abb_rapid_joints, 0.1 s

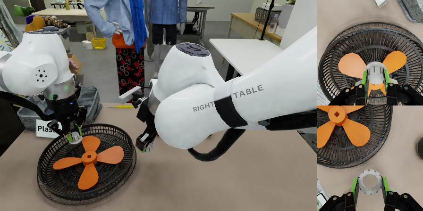R joints 79 -2 -28 -132 4 151 -10, 389 37 129, 19 30 -93, 85 -53 0, 47. L joints -28 -11 16 -139 3 129 -72, 451 292 104, 0 0 -100, 85 -53 0, 32. Camera -50 3 570, 83 0 -56, 1 -100 2
T_ROB_R: MoveAbsJ [79.1,-2.4,-28.2,-132.2,3.7,150.7,-10.0], vmax, fine, tool0;
T_ROB_R: g_MoveTo 46.9;
T_ROB_L: MoveAbsJ [-27.8,-11.4,16.2,-138.7,3.1,129.0,-72.4], vmax, fine, tool0;
T_ROB_L: g_MoveTo 31.7;

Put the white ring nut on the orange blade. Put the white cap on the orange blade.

T_ROB_R: MoveAbsJ [80.3,1.6,-26.7,-129.6,5.5,152.1,-8.3], vmax, fine, tool0;
T_ROB_R: g_MoveTo 6.7;
T_ROB_L: MoveAbsJ [-26.6,-10.8,18.0,-138.3,3.5,129.2,-69.6], vmax, fine, tool0;
T_ROB_L: g_MoveTo 0.0;
